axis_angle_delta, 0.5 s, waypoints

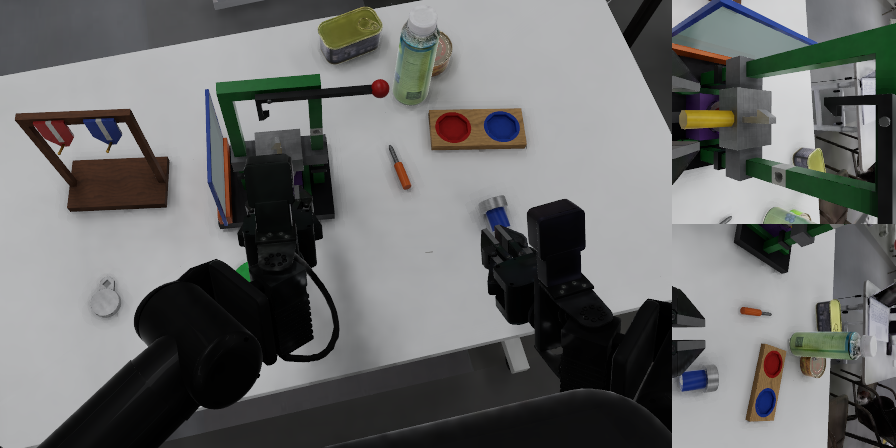R 400 -209 147, 80 11 -59, 14 -99 1, 11. L 503 46 135, 81 -5 -58, -6 -100 1, 39. Camera 136 32 900, 39 -6 -92, -16 -99 0

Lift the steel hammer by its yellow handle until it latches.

right position: -1.6 -1.8 -2.0; rotation: -0.08 0.87 0.49 3.3; gripper: 1.0
left position: 0.0 -0.2 0.1; rotation: 0.28 -0.34 -0.90 0.3; gripper: 4.0
